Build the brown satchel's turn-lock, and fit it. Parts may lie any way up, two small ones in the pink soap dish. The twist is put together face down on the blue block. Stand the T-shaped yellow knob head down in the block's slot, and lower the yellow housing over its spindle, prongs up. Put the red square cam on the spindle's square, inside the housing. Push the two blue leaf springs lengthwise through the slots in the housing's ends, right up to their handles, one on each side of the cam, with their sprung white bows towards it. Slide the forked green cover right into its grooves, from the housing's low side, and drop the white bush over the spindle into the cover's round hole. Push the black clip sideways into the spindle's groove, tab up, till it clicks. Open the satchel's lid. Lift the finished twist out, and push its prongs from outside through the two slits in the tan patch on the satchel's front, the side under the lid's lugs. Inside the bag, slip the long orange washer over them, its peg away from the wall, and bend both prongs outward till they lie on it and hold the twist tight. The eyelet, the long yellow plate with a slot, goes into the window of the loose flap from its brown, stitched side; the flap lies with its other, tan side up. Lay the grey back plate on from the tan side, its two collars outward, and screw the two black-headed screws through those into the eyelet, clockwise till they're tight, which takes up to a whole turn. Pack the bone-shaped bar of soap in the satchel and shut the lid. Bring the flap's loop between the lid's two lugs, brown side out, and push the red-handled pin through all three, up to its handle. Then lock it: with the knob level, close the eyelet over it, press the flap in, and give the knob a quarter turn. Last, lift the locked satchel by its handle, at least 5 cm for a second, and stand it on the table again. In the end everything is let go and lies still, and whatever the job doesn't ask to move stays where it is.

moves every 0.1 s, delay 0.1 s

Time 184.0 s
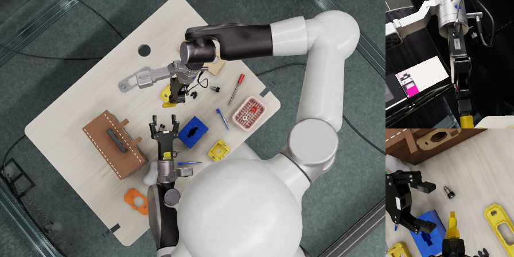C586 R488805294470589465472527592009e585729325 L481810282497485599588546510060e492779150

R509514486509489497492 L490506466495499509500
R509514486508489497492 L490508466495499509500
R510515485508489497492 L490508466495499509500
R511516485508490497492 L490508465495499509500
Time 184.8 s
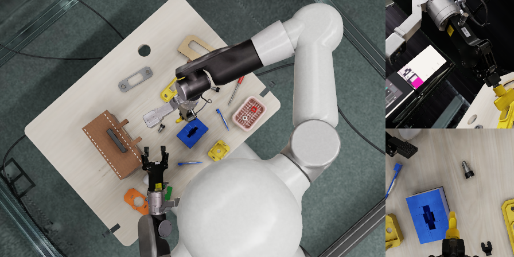C586 R497817283487597479448511585009e573726326 L473815256496496600573568506060e488768131

R510517483508489497492 L490510468496498512500
R514521481510487496492e469498497 L490511467496498514500
R511515484507490496492e471492498 L493511475496499510500
R509514486508489496492 L493511478497499511500
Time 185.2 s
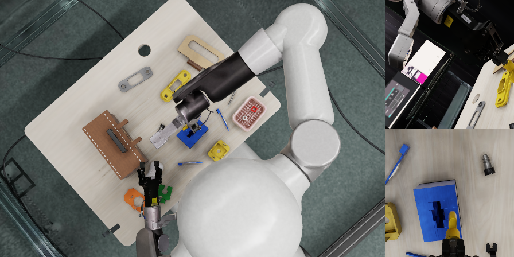C586 R502824276495599490436505577009e564728325 L469819244493500600560580504060e487762126

R509516487509488497492 L492511479499498513500
R510515484506490497492 L494511482498498510500
R505507492503495498492e481493496 L495510486498499510500
R501502498e485484499 L495509486499499511500
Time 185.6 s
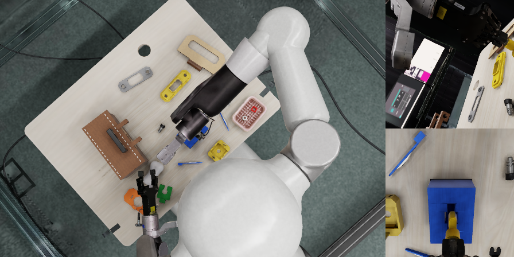C586 R506830271500600499427501568009e555729323 L466822237491501600546589503060e486761124

R497499505 L495510487500499510500
R498500504 L498506493500499506500
R499500502e491485499 L498505495499499505500
R499500502e488481498 L499505495500499505500
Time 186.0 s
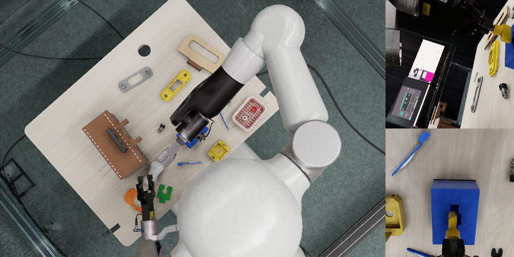C586 R506830271501600499426501568009e551725322 L465825232490500599534594503060e486761124

R497499505 L498506494500499505500
R498499503 L498505495500499505500
R499500502e491485498 L498504495500499505500
R499500502e488482497 L499505495500499505500
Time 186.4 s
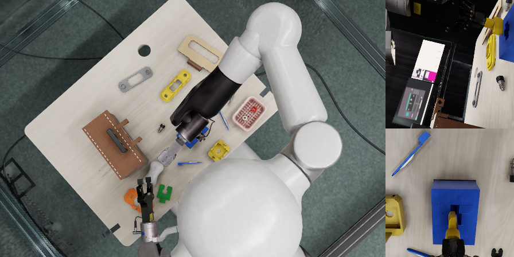C586 R506830270501600499426501568009e548721322 L464827230488500599527596503060e486761125

R497499505 L499504497500500503500
R498499504 L500502499
R499500503
R499500502
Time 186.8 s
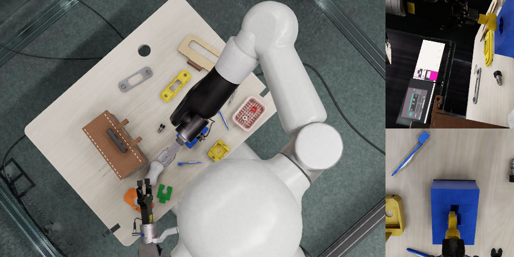C586 R505830271500600500426500568009e545717321 L463828229488499599523597503060e486762125

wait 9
R499504500500499501492
R499507500
R501508499500499501492
R501506498e492497497
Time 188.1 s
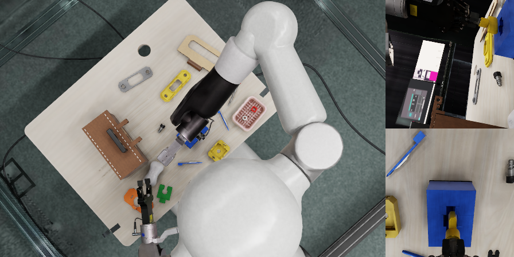C586 R505831272499600500426499567009e545717321 L463828229488499599523597503060e486762125

R501506498e491497496
R500506501
R500506501
R500504500
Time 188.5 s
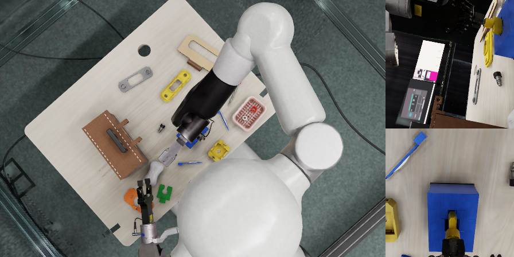C586 R505833271498600500425499567009e543717320 L463828229488499599523597503060e486762125

R500503500
R500502501
hold
hold
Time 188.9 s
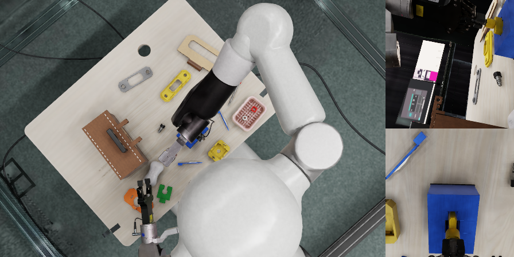C586 R505834271498600500425499567009e543717320 L463828229488499599523597503060e486762125

hold
R500507500
R500512500
R500512500
R500507500
R500506500
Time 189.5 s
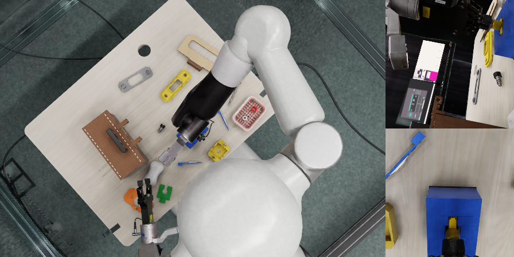C586 R505838271498600500425499567009e542720319 L463828229488499599523597503060e486762125

R500507500
R500508500
R500508500
R500507500
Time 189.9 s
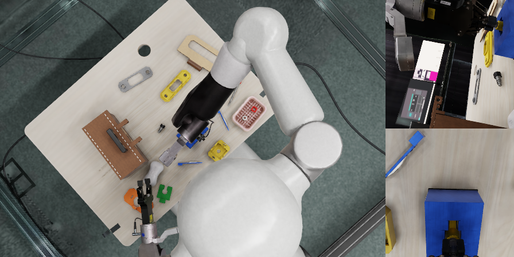C586 R505840271498600500425499567009e541721319 L463828229488499599523597503060e486762125

R500505500
R500502500e503507501
Re504506501
hold
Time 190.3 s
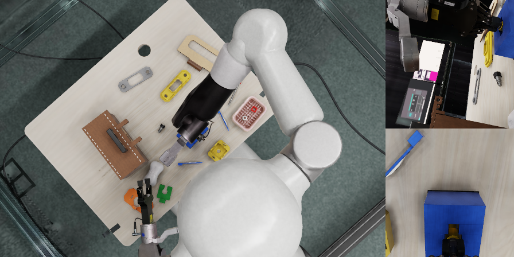C586 R505842271498600500425499566009e541723318 L463828229488499599523597503060e486762125

hold
hold
R500500500500500500514
R500500500500500500509
R500500500500500500507
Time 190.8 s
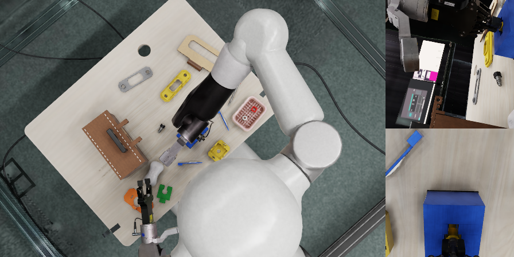C586 R505842271498600500425499566014e542723319 L463828229488499599523597503060e486762125

hold
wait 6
R501487500
R501475500
R508472495497499504540
